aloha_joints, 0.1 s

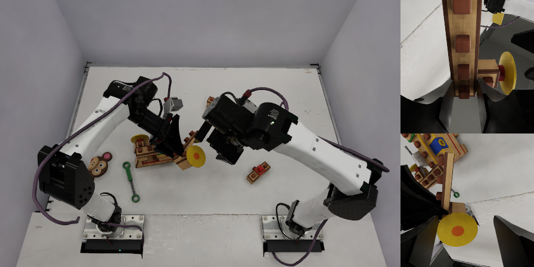R joints 61 86 100 -76 15 93, 162 -9 304, 43 28 -86, -39 -80 -46, 77. L joints -22 89 80 -76 58 -8, 169 79 255, -29 -79 -55, -6 -55 83, 31. Camera -167 21 965, 49 -1 -87, 0 -100 1
[-0.392, 1.550, 1.395, -1.328, 1.004, -0.145, 0.34, 1.066, 1.493, 1.742, -1.329, 0.260, 1.616, 0.83]

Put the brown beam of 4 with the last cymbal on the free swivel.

[-0.426, 1.456, 1.305, -1.323, 0.934, 0.095, 0.00, 0.913, 1.406, 1.542, -1.144, -0.076, 1.483, 0.57]
